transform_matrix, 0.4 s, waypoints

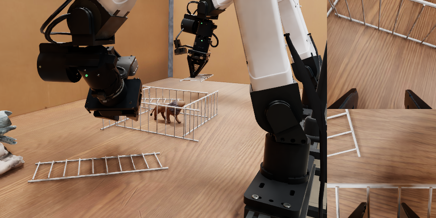R 413 -323 94, 20 8 -98, 19 -98 -4, 27. L 326 211 71, 18 -69 -70, -95 -31 6, 41. Camera -53 709 243, 49 -84 -24, -87 -50 0
right matrix: 0.959 0.195 0.205 0.413 0.182 -0.980 0.079 -0.323 0.216 -0.039 -0.976 0.094; gripper: 0.027
left matrix: 0.260 -0.948 0.181 0.326 -0.649 -0.311 -0.695 0.211 0.715 0.063 -0.696 0.071; gripper: 0.041

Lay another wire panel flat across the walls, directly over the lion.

right matrix: 0.963 0.101 0.248 0.396 0.095 -0.995 0.039 -0.204 0.251 -0.014 -0.968 0.135; gripper: 0.014
left matrix: 0.507 -0.826 0.246 0.323 -0.713 -0.563 -0.419 0.264 0.484 0.037 -0.874 0.081; gripper: 0.042
